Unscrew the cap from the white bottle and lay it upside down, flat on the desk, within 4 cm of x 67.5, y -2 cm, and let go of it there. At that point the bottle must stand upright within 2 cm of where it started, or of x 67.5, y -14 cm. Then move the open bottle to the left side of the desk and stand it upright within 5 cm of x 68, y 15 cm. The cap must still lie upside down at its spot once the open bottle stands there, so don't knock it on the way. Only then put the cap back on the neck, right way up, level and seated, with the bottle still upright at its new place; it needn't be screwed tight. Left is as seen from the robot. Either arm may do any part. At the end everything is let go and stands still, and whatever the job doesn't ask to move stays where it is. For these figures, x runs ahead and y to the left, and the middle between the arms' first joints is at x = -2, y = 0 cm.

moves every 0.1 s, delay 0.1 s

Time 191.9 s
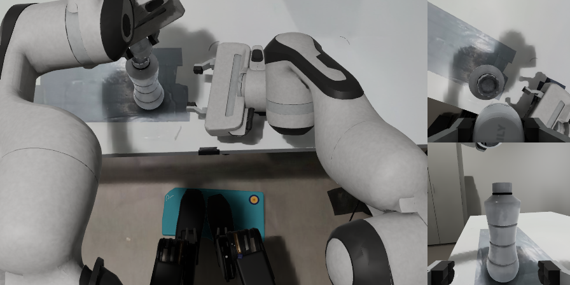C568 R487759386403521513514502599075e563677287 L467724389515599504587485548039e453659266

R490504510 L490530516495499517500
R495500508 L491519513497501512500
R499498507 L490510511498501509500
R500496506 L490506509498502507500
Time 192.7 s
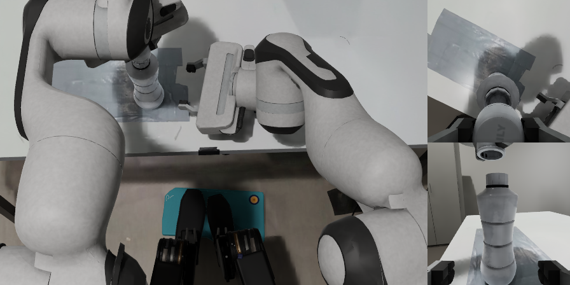C568 R485760389403521515516501599075e561680289 L465731392502600500587499549039e456664271

L498503506
L498499503
L498497500
L498496499
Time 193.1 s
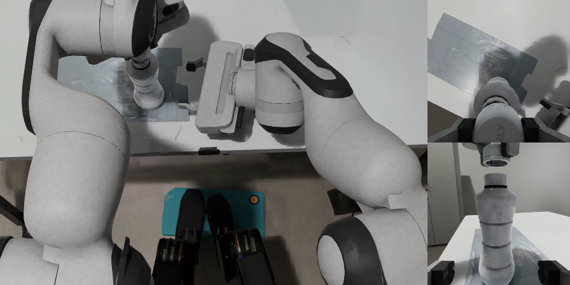C568 R485760389403521516516500599075e561680289 L465732394500600500587500548039e457666273

L499497498
L501499497
L502500497
L502500497
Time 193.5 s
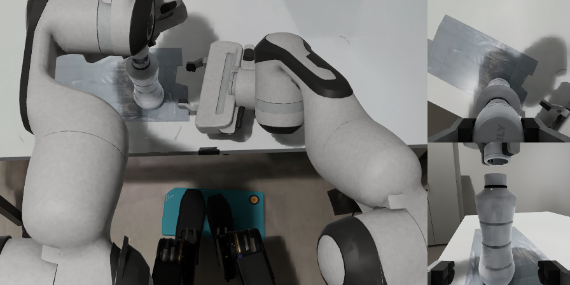C568 R485760389403521516516500599075e561680288 L465731394500600500587500549039e457666274

L502500497
L502500497
L501499497
L500499497
L499499497
L499499497
L499499498
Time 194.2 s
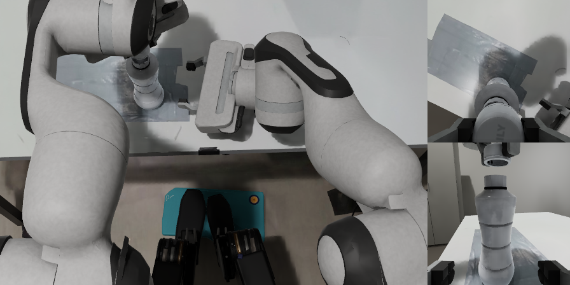C568 R485759389403521516516500599075e561680288 L465731394500600500587500548039e457666273

L500499498
hold
hold
hold
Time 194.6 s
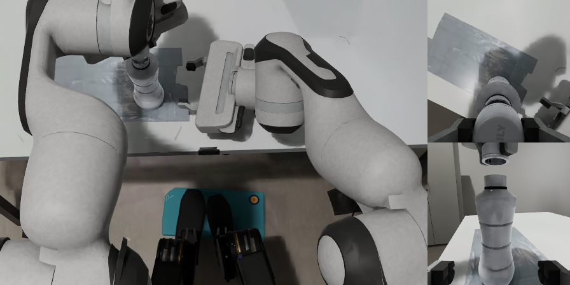C568 R485759389403521516516500599075e561680288 L465731393500600500587500549039e456665273

hold
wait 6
R484504503 L500506501
R469507506 L500511500
R456510509 L500514500
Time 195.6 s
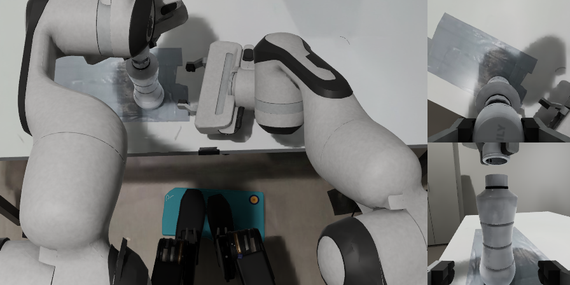C568 R483760388404522516516501599075e560680288 L465732393501600500587500549039e456665273

R449512512 L500515500
R453512515 L500513500
R461512517 L500512501
R472511518 L500511502
